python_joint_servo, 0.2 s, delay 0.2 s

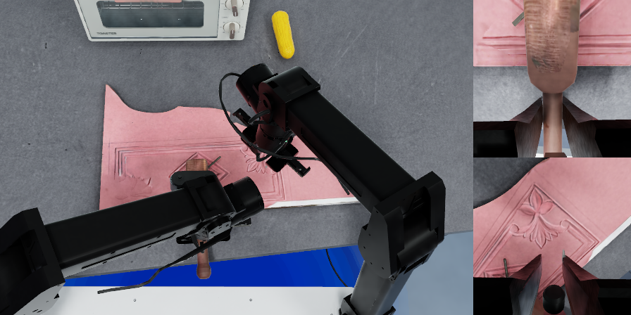R joints 28 108 90 -72 0 76, 307 -136 86, -2 -1 -100, -74 -68 2, 23. L joints -63 113 83 -60 -6 -67, 176 -12 34, 10 5 -99, 6 -100 -4, 21. Camera -3 -4 850, 38 -9 -92, -3 -100 9
right.servo_j([0.490, 1.892, 1.564, -1.256, -0.004, 1.324])
right.gripper.move(0.023)
left.servo_j([-1.099, 1.967, 1.442, -1.047, -0.113, -1.171])
left.gripper.move(0.021)

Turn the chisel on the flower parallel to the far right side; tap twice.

right.servo_j([0.527, 1.915, 1.583, -1.249, -0.003, 1.363])
right.gripper.move(0.024)
left.servo_j([-1.075, 1.873, 1.466, -1.135, -0.089, -1.136])
left.gripper.move(0.000)
